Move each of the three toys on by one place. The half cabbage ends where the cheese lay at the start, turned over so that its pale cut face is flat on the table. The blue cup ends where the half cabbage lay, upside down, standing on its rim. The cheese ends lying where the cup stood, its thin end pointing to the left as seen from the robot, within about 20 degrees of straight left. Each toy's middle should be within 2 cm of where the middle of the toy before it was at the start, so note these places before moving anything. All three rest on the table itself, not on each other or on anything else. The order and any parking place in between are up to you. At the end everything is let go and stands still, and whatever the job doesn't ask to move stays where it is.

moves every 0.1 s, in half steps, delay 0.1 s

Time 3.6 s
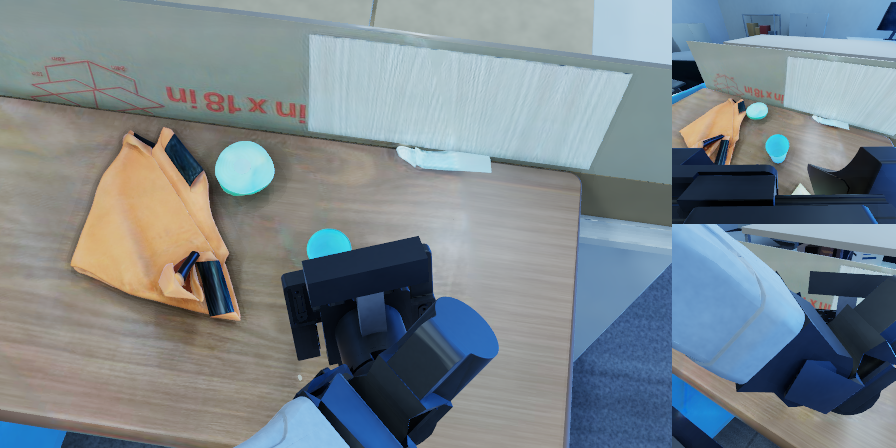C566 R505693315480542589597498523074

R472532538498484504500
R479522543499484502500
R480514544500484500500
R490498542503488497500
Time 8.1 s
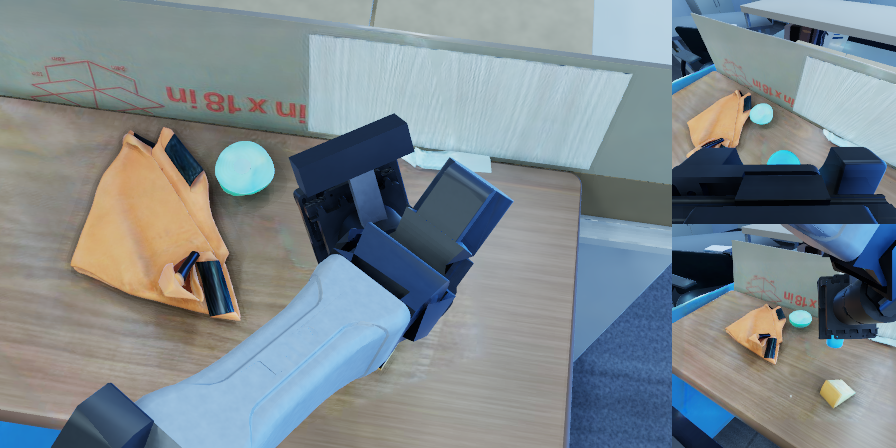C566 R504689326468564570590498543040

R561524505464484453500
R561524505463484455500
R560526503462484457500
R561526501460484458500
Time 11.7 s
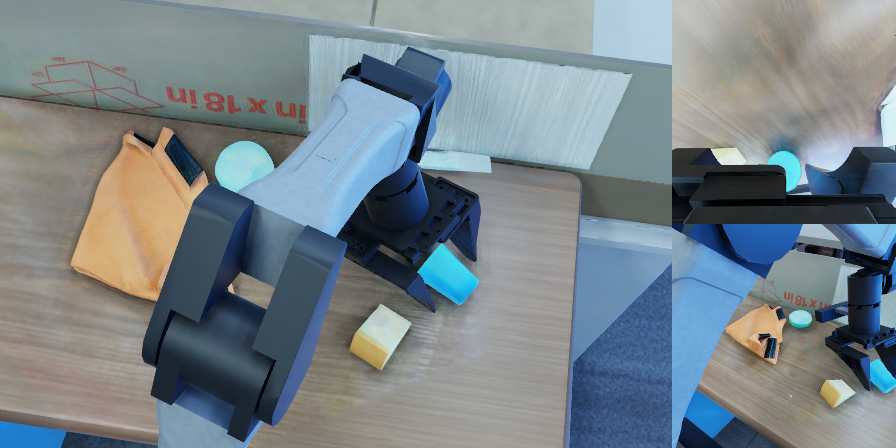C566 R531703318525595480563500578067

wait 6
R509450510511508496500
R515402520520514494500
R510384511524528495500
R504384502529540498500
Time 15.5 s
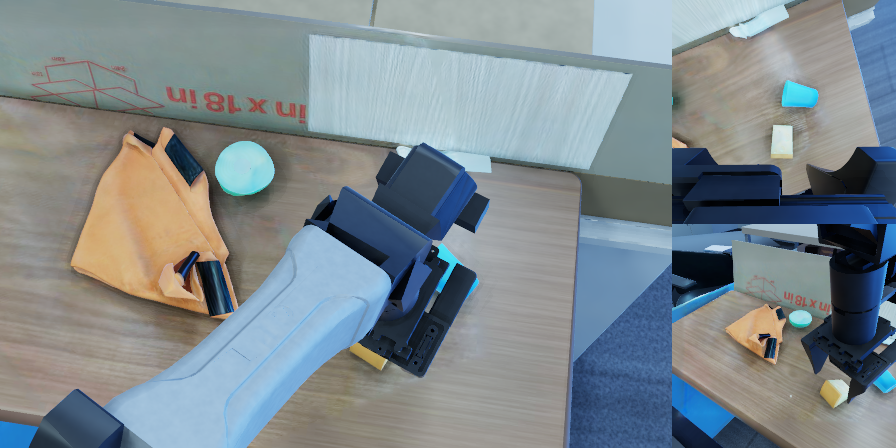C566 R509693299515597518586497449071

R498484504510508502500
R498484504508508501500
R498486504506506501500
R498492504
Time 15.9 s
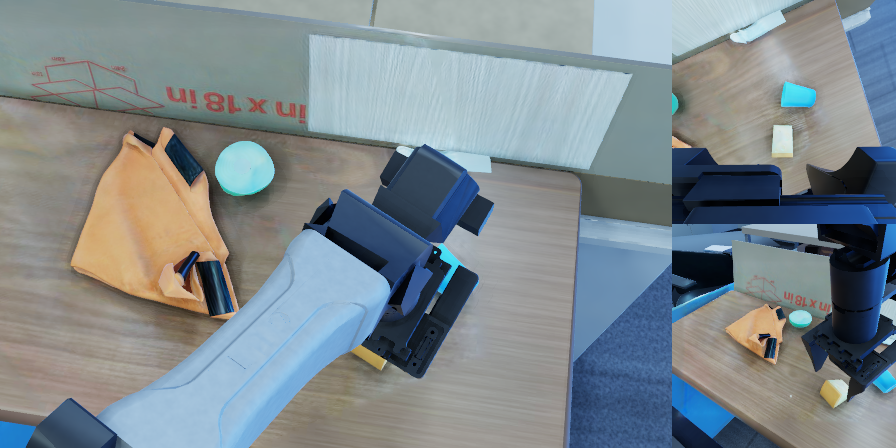C566 R509692299515597520585498447071

R499496502
hold
hold
hold
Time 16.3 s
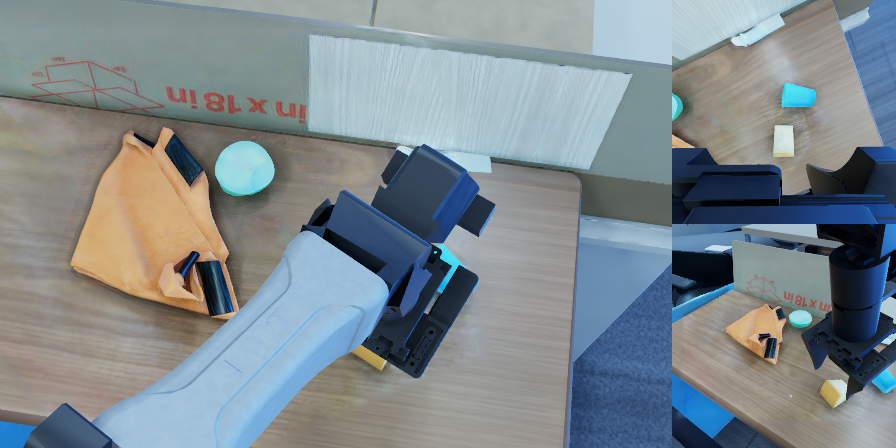C566 R509692300514597521584499446071

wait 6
R504524502
R504552506497502501500
R504566506
R500576500490502507500
R500566500491502505500
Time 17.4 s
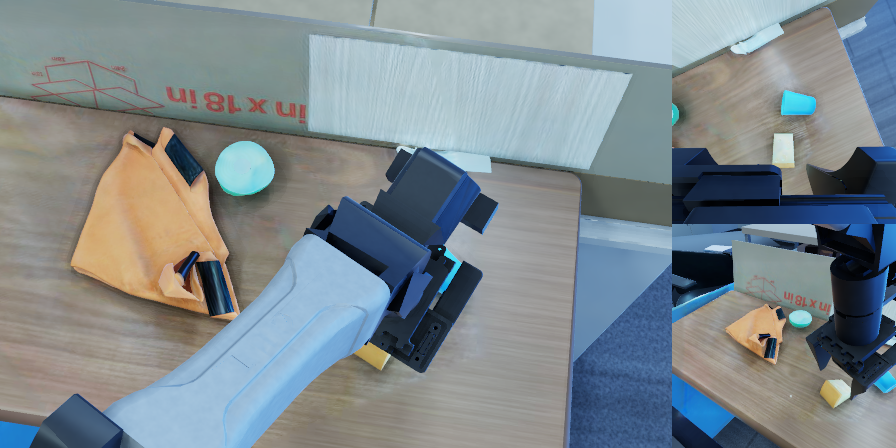C566 R511695302517596524584499445071

R500552500494502504500
R497538497494502504500
R494532493494500504500
R493532490491500505500
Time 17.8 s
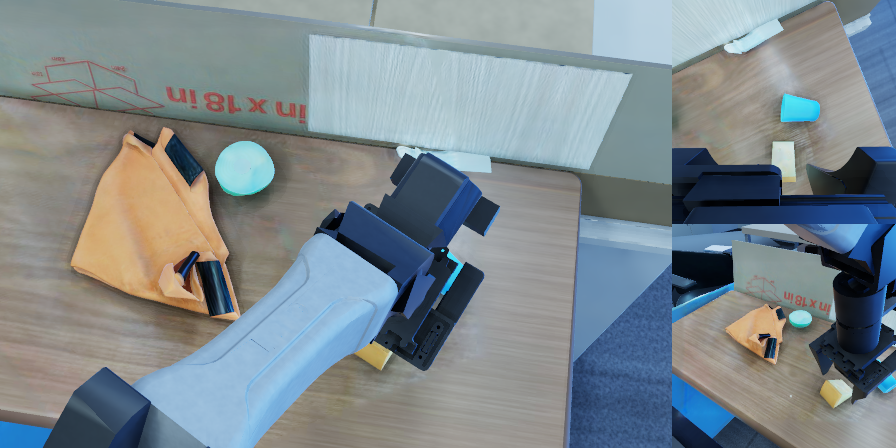C566 R512699304517595525583499445071

R493530490491500505500
R493530490491500505495
R493530490491500505495
R493524490494500504490
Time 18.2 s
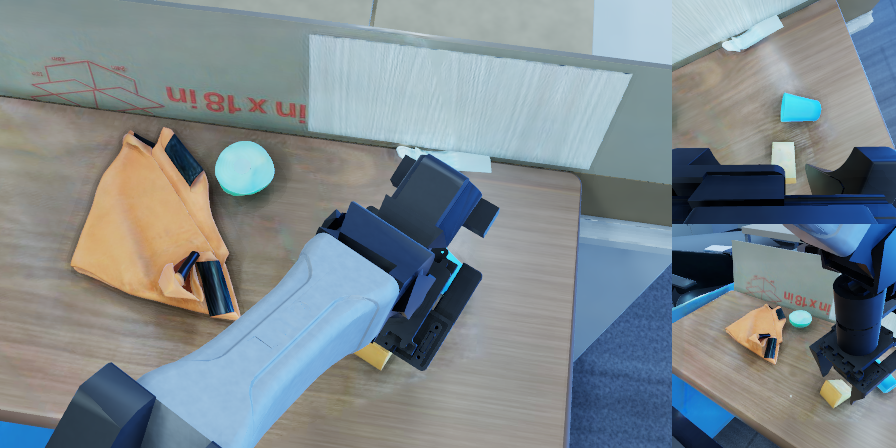C566 R512701304516596524583499445066

R496514494497500503490
R498504499500500500490
R502502501500500500490
R500502500500500500490
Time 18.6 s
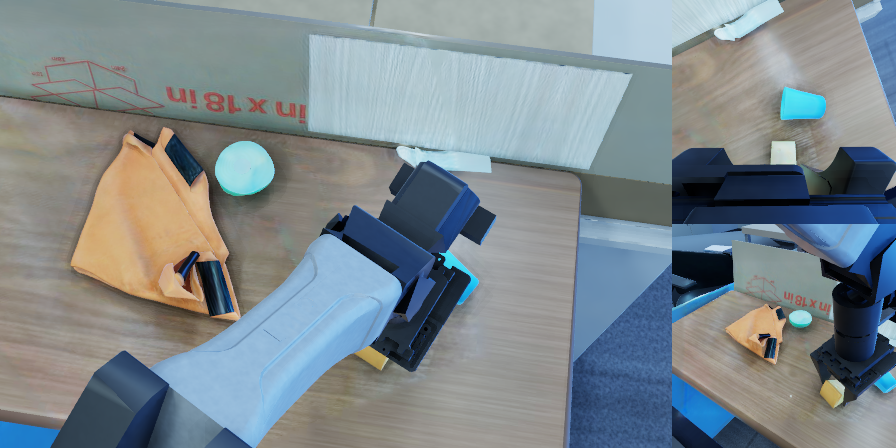C566 R511703303515596522583499445043

R500500500500500500490
R500500500500500500495
R500500500500500500490
R500500500500500500490
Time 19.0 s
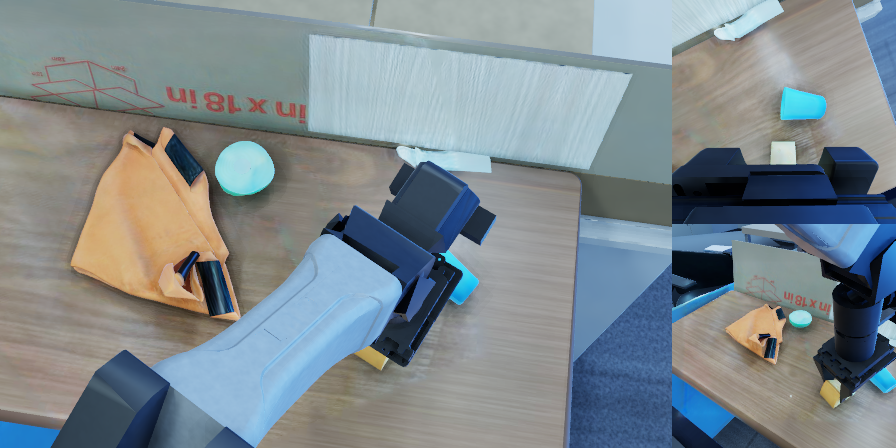C566 R511703303515596522583499445034

R500500500500500500490
R500500500500500500490
R500500500500500500495
R500500500500500500495
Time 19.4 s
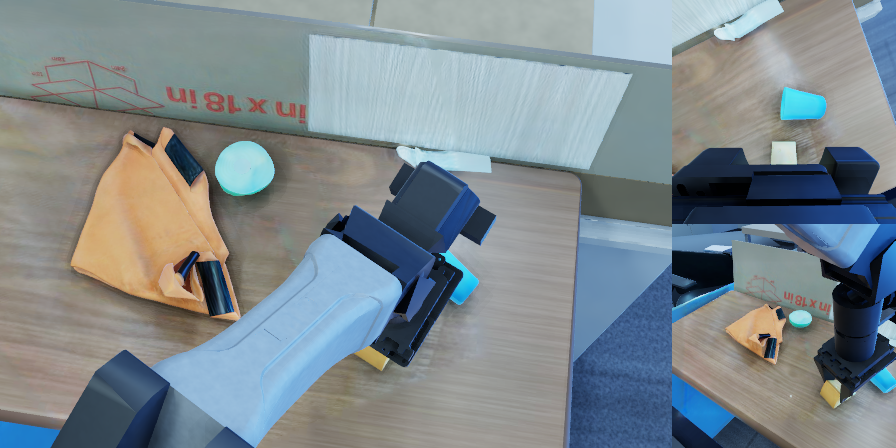C566 R511703303515596522583499445033

R498464499500500500495
R498428499500500500505
R504430506
R519438526513500490500
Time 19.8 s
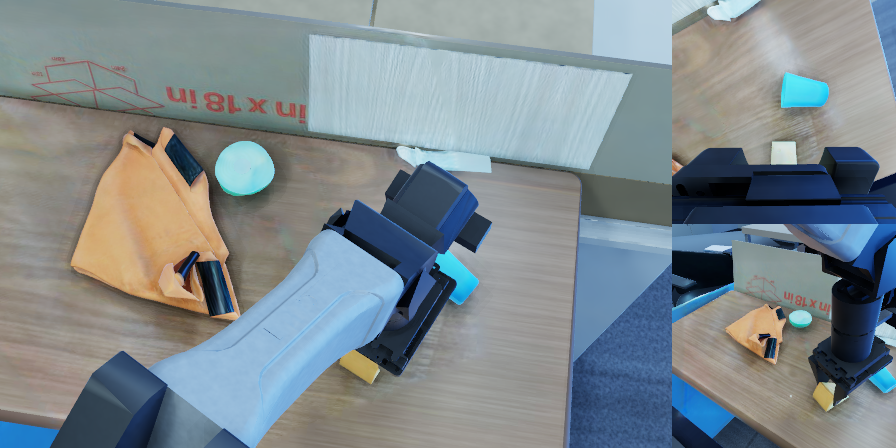C566 R509701300511598516583500445033

R518452523513500490500
R511462516510500493500
R512464516510500491500
R512464516510500491500
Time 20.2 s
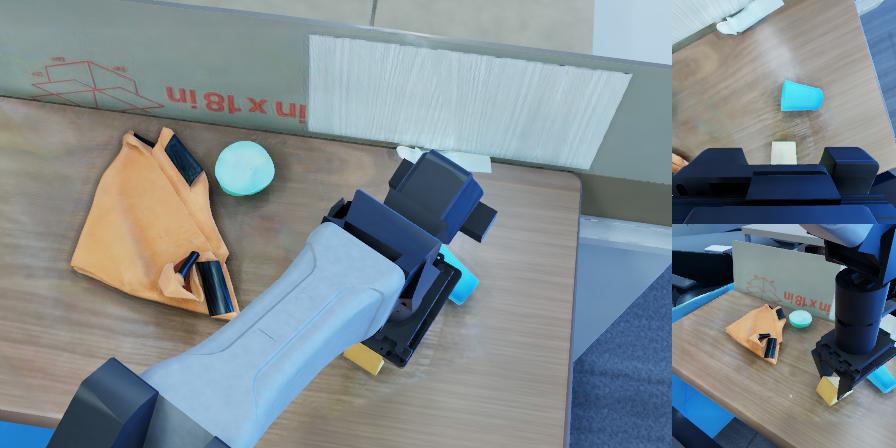C566 R510698301512598517583500445033

R511468514510500493500
R507480510506500496500
R503492503
hold
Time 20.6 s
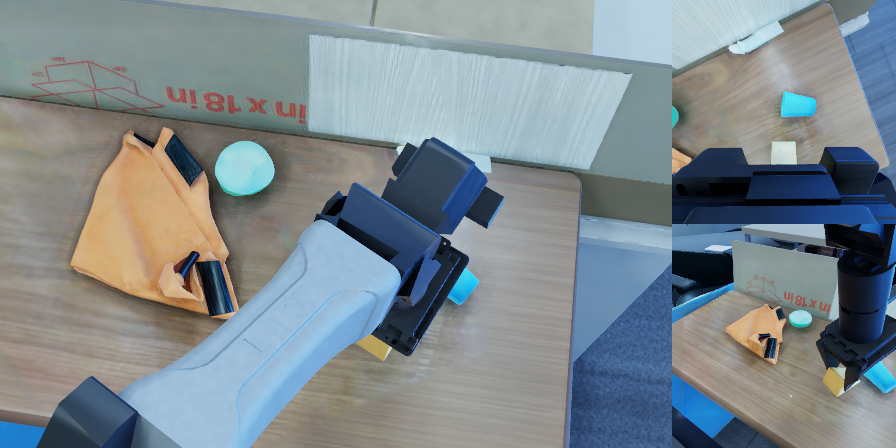C566 R511694303515596522583499445033

hold
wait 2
R498500510500484500500
R498500519501466498500
R496502524499452497500
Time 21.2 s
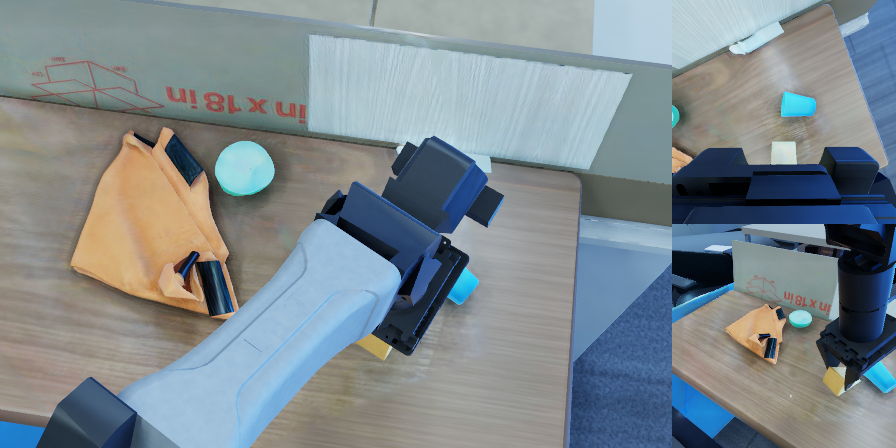C566 R511693303515596522584499446033

R489508524498442499500
R485516524495438502500
R481520522494436504500
R483522523495436502500
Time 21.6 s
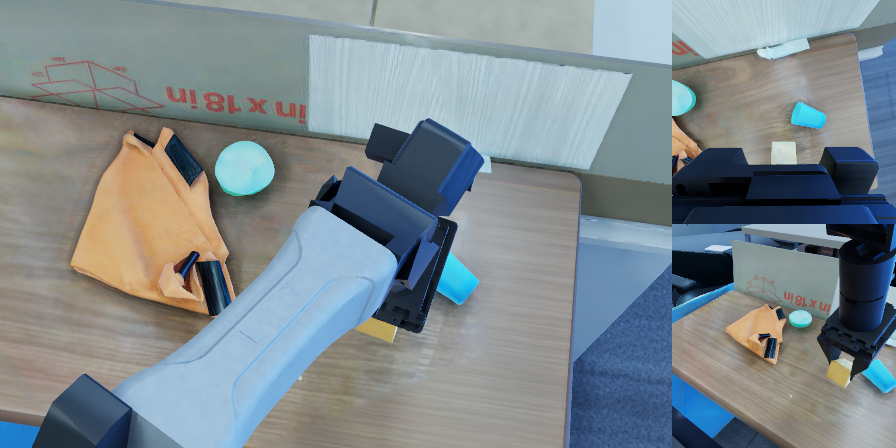C566 R512692306511596526595498468033

R483520523497436503500
R483518523497436503500
R483520523495436502500
R484520526497436501500
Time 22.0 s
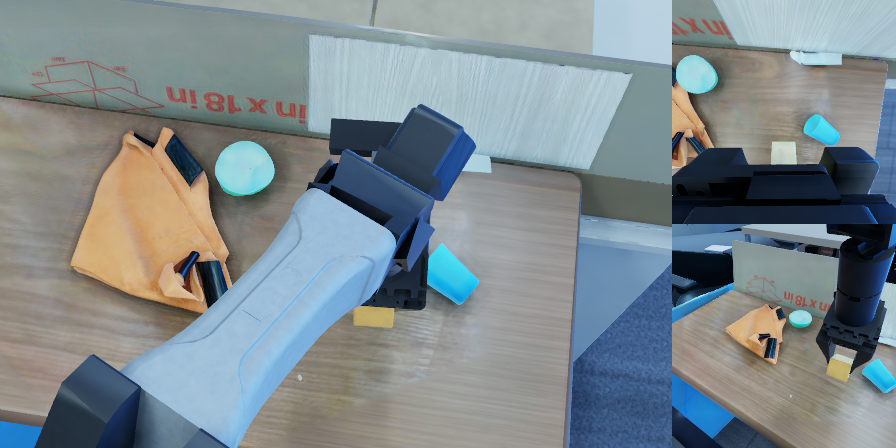C566 R510692309504596528600498495033

R484520526497436501500
R485520524497436501500
R482520525497434501500
R482520525497434501500
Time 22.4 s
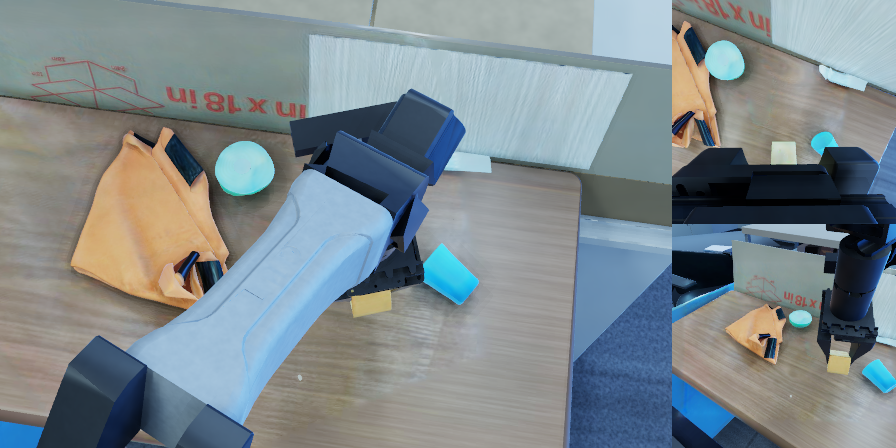C566 R509692312496596527597497524033

R484522526497436501500
R484522526497436501500
R484522526497436501500
R484522526497436501500
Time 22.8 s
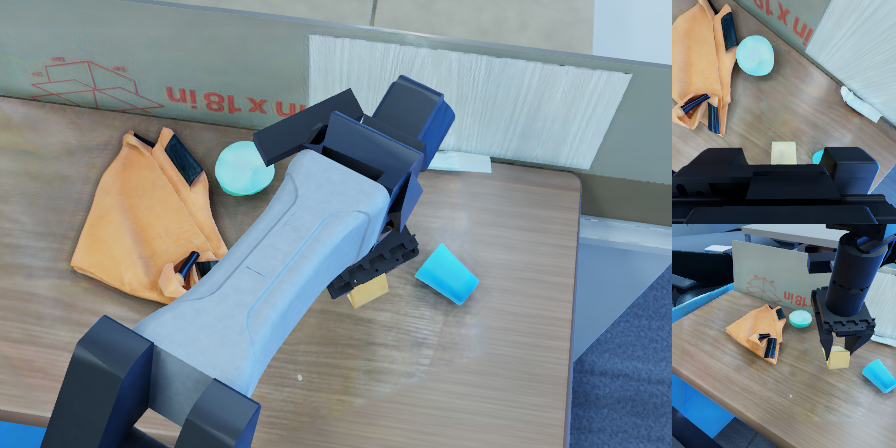C566 R507693316488597523585497553033

R484522526497436501500
R484522526497436501500
R484522526499434502500
R483522528499434502500
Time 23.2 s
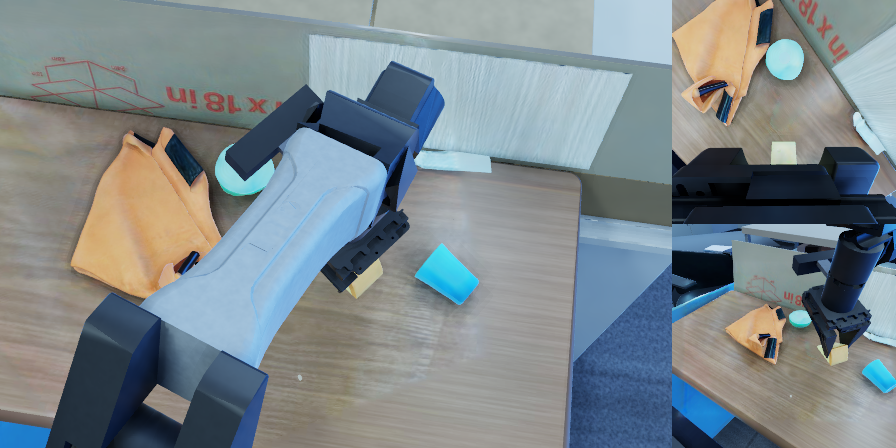C566 R506693318483597519569498573033

R483522528499436502500
R483522528499436502500
R483524523499436502500
R480534506494436504500
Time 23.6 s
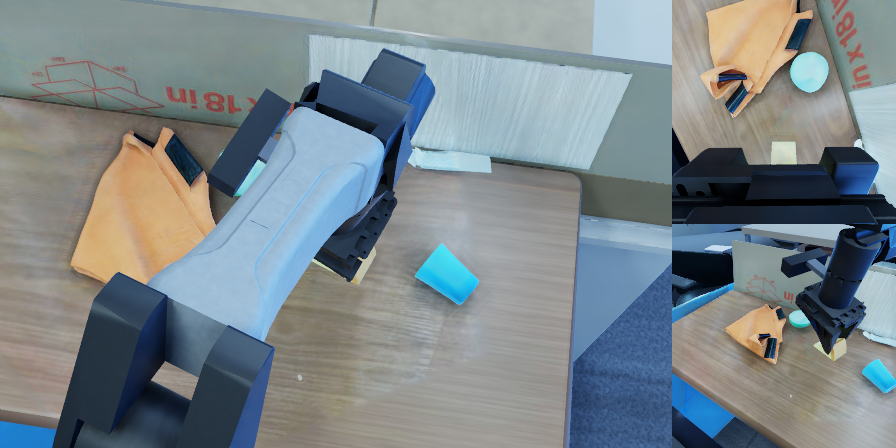C566 R505693322479597513545498589033

R475544491489438506500
R480540491490452507500
R487546494494468504500
R490550493494482504500
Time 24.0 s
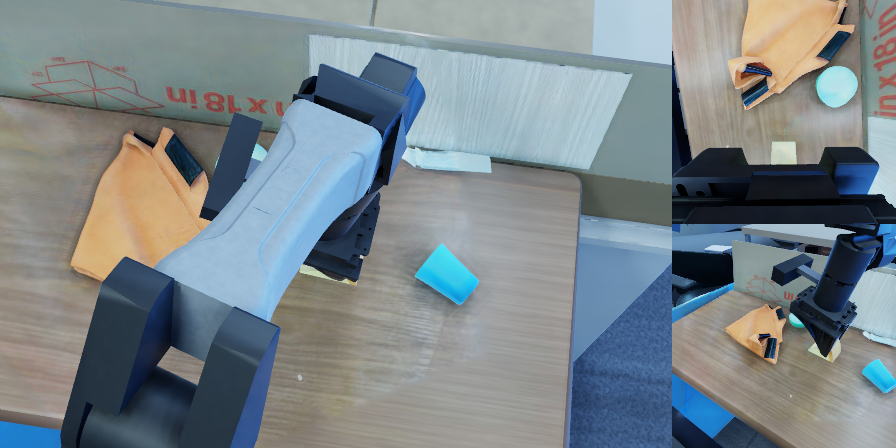C566 R503695322475597505522500597033

R489556491492488503500
R486558483489492506500
R489550486491492505500
R492540494495494502500
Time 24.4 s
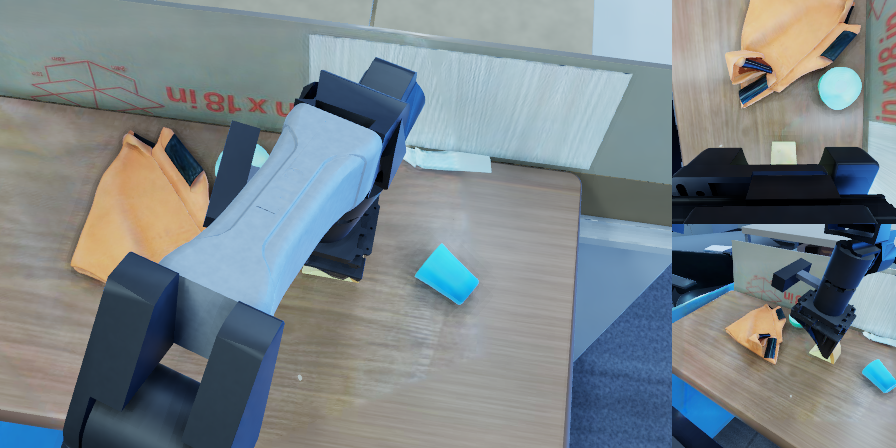C566 R504697323475597506519499598033

R494536499497494501500
R492534494495494502500
R490534489492494503500
R487534485491494505500
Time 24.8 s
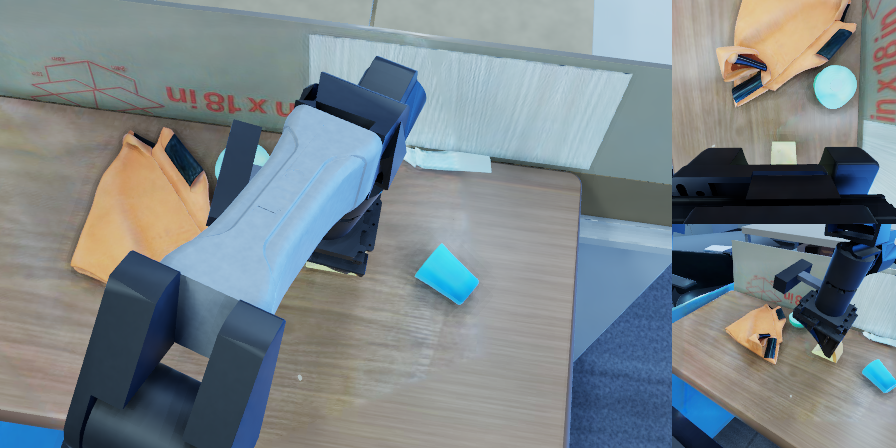C566 R504697324476597509518495598033

R489534486491494505500
R487534485489494504500
R487534485489494504500
R488532488492496503500
R492526492495496502500
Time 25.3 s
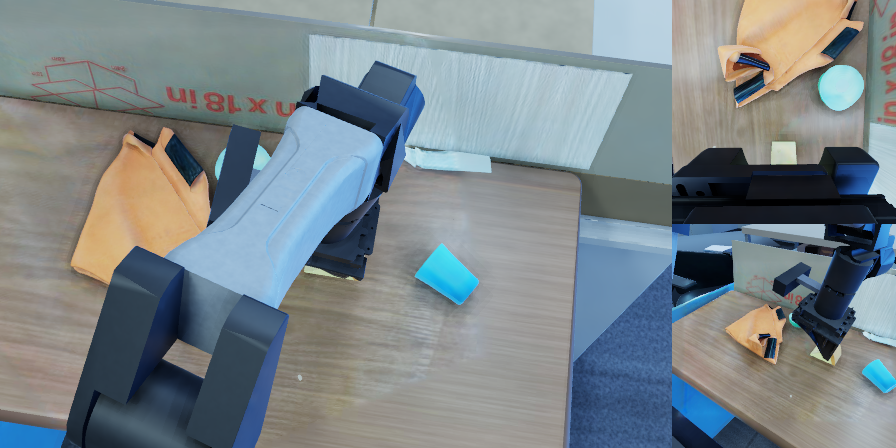C566 R504700323475597506517498599033

R497518497
R500510500500500500534
R498506499500500500534
R498502499498500499522
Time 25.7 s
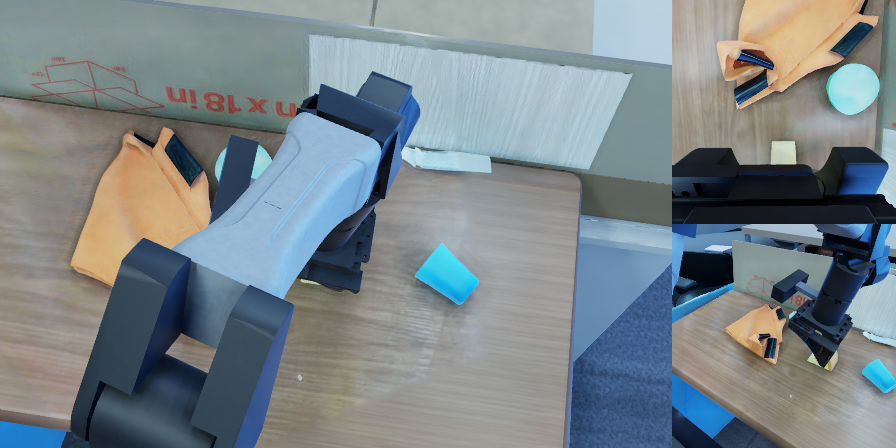C566 R503702323474597505516499599055

hold
hold
hold
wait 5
R506450505510508498500
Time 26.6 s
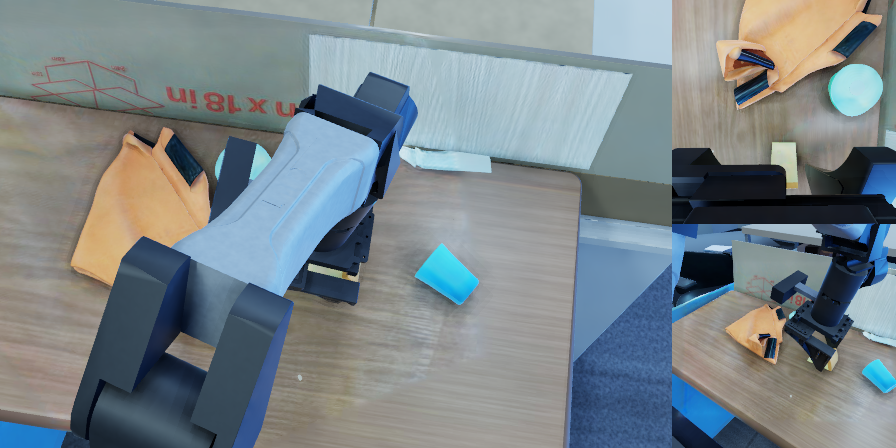C566 R503703323475597504515500599067

R512400512521512498500
R502392505525524502500
R491394505532534508500
R477432507531542514500
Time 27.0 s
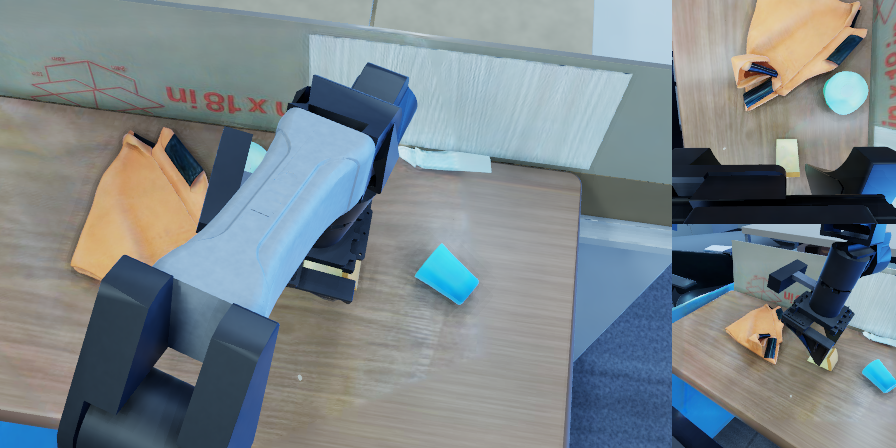C566 R502695322474596508519497598067

R466474511529544519500
R461498513526546525500
R459498513525546528500
R460488515528546530500
